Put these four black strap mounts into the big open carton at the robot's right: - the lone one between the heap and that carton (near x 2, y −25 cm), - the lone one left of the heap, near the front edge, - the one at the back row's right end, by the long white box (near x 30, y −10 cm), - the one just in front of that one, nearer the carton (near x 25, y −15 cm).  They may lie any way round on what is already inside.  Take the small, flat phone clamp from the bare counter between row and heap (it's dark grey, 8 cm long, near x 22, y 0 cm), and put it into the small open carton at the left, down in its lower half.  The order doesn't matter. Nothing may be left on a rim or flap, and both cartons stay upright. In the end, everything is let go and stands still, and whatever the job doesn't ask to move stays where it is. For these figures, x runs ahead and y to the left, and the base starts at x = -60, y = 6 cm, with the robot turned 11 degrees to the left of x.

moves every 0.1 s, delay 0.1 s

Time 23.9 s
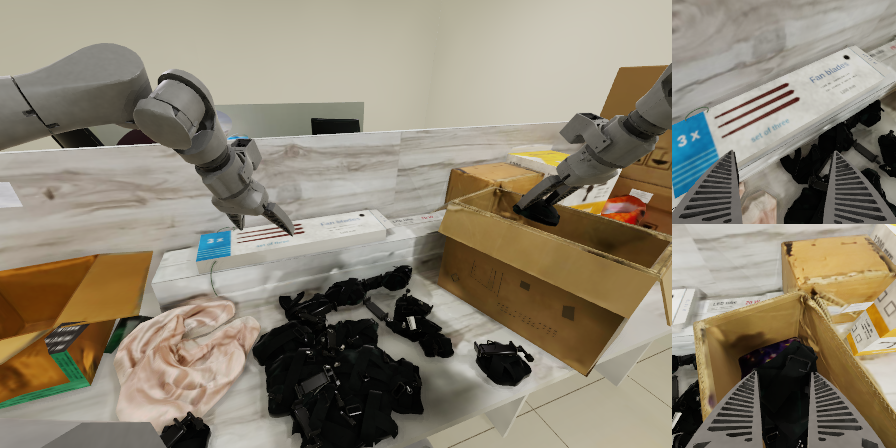C527 R624572408490584554598500518065e624514288 L458580396513583554597500477119e386505296 E500527

R509530497494499498490e496497506
R509519501496499498490
R508527499494499498490
R511540493491499497490
R507530495494499498490
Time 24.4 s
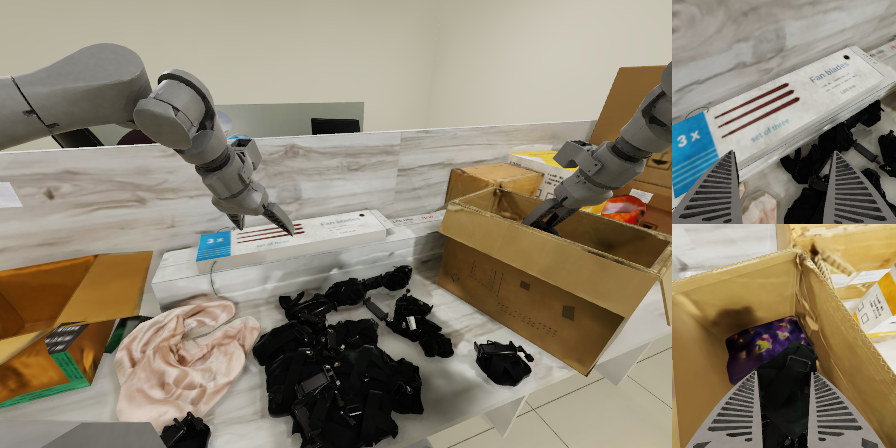C527 R629587406491589544598501519065e622515293 L458580396513583554597500477119e386505296 E500527

R506530496495499498490
R508536495494499498490
R508539494494499498490
R506535495496499498490
R505530496497499498490
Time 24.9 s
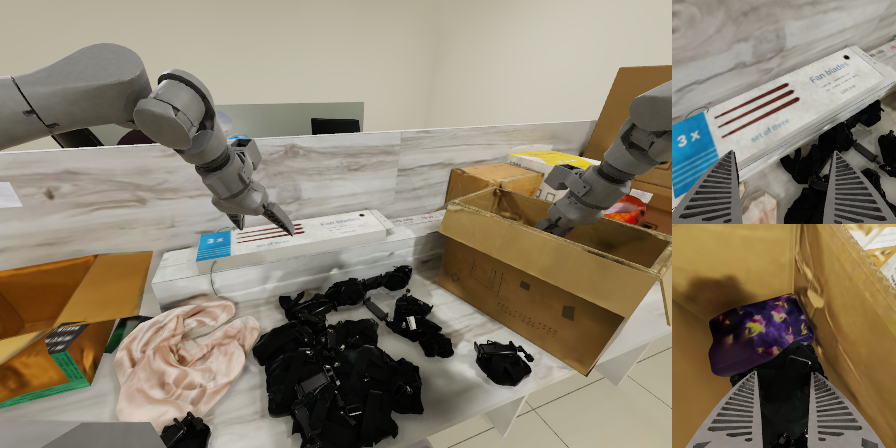C527 R631601404492593537598501520065e619518298 L458580396513583554597500477119e386505296 E500527

R505526496497500498490
R503521497
R502518497
R501515498
R501513498
